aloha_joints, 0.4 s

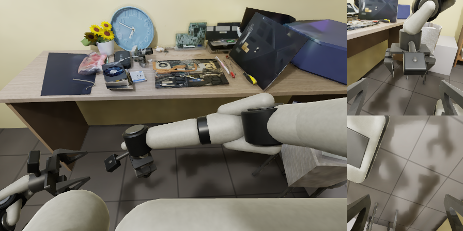R joints -46 -12 -89 -76 -17 58 -61, 374 174 -78, 1 -1 -100, 89 46 1, 89. L joints 45 49 39 -103 56 -20 -95, 319 331 21, 40 -92 0, -92 -40 0, 89. Torso joints 507. Base. Camera 63 62 501, 70 0 -72, 0 -100 0
[0.791, 0.853, 0.678, -1.791, 0.979, -0.345, -1.650, 0.99, -0.805, -0.208, -1.561, -1.330, -0.301, 1.015, -1.057, 0.99, 0.507, 0.000, 0.000, 0.000]

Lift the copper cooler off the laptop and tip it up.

[0.795, 0.861, 0.684, -1.796, 0.987, -0.345, -1.650, 0.99, -0.820, -0.208, -1.561, -1.339, -0.290, 1.015, -1.057, 0.99, 0.531, 0.000, 0.000, 0.000]
